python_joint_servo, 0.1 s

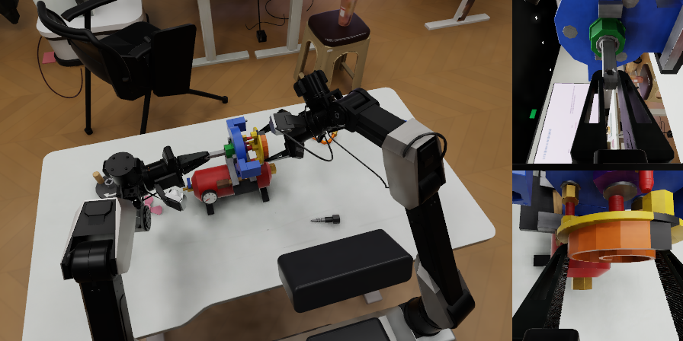R joints 21 131 -122 44 37 -64, 437 -55 165, 23 76 -61, 94 -2 33, 66. L joints -9 130 -63 -71 -69 87, 440 96 171, 15 -99 2, 1 -2 -100, 11. Camera -51 109 805, 55 -16 -82, -27 -96 0
right.servo_j([0.365, 2.292, -2.131, 0.775, 0.642, -1.120])
right.gripper.move(0.066)
left.servo_j([-0.148, 2.267, -1.099, -1.241, -1.199, 1.516])
left.gripper.move(0.011)

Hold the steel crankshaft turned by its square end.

right.servo_j([0.365, 2.292, -2.131, 0.776, 0.642, -1.122])
right.gripper.move(0.024)
left.gripper.move(0.000)
